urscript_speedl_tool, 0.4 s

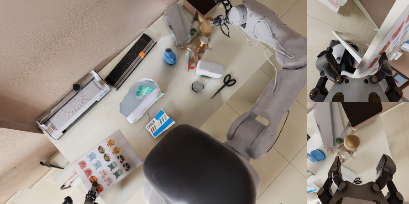R 337 1072 645, -14 90 41, 95 0 33, 110. L -299 1275 -201, 11 80 59, 17 -60 78, 121. Camera 1236, 0 98 21, 100 0 0

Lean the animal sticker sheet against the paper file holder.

speedl(in_tool([0.000, 0.000, 0.000, 0.00, 0.00, 0.00]), a=5) # right
rq_move(22) # right
speedl(in_tool([0.015, -0.018, -0.013, 0.00, 0.00, 0.00]), a=5) # left
rq_move(0) # left
